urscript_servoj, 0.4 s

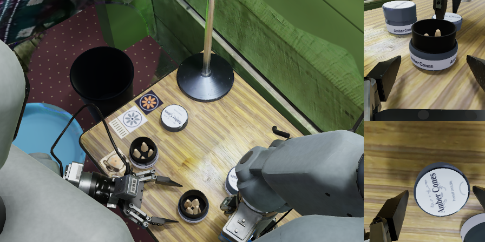R joints -113 -63 41 128 -10 5 -25, 279 -225 23, 0 0 -100, 7 100 -1, 77. L joints 90 -53 4 -117 -6 -1 16, 245 -78 23, 45 -85 -27, -88 -47 0, 77. Camera 22 -237 960, 37 25 -89, 55 -83 0
servoj([-1.9767, -1.1062, 0.7134, 2.2315, -0.1759, 0.0850, -0.4426]) # right
rq_move(62) # right
servoj([1.5671, -0.9215, 0.0774, -2.0492, -0.0979, -0.0257, 0.2742]) # left
rq_move(60) # left

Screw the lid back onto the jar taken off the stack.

servoj([-2.0007, -1.1084, 0.7141, 2.2218, -0.1822, 0.0760, -0.4387]) # right
rq_move(58) # right
servoj([1.5186, -0.9705, 0.1066, -2.0164, -0.0780, 0.0044, 0.2833]) # left
rq_move(59) # left
